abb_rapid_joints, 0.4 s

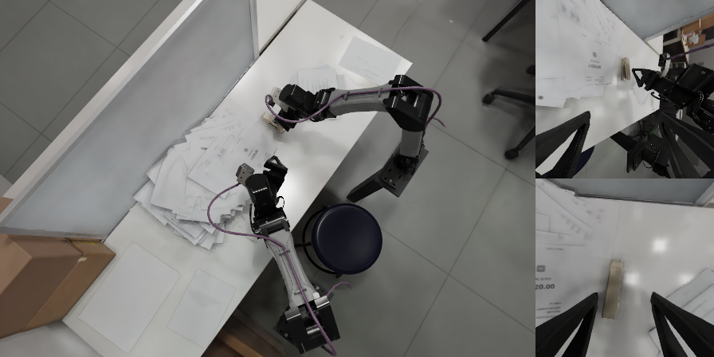R joints 17 111 68 -13 4 9, 451 -188 77, 55 9 -83, 11 -99 -3, 65. L joints -33 91 62 -12 20 -54, 343 26 194, 41 -66 -63, 3 -68 74, 87. Camera 204 217 1166, 13 -17 -98, -80 -60 0
T_ROB_R: MoveAbsJ [16.6,110.8,67.7,-13.3,4.5,9.2], vmax, fine, tool0;
T_ROB_R: g_MoveTo 65.4;
T_ROB_L: MoveAbsJ [-32.7,91.2,61.6,-12.1,19.5,-54.0], vmax, fine, tool0;
T_ROB_L: g_MoveTo 87.5;

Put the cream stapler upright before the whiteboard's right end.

T_ROB_R: MoveAbsJ [20.1,112.1,71.1,-15.9,11.0,16.0], vmax, fine, tool0;
T_ROB_R: g_MoveTo 69.4;
T_ROB_L: g_MoveTo 89.6;
